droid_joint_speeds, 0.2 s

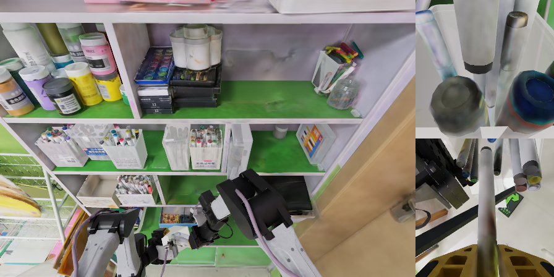R joints 30 165 92 -14 -34 4, 309 53 -190, -24 51 -82, 38 -73 -57, 14. L joints 5 199 79 77 35 76, 358 176 -302, 64 -52 -56, -75 -26 -62, 76. Camera 61 3 605, 73 1 -68, 1 -100 0

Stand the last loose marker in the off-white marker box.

[0.01, 0.26, 0.39, -0.26, 0.00, 0.01, 1.00, 0.00, 0.00, 0.00, 0.00, 0.00, 0.00, 0.64]
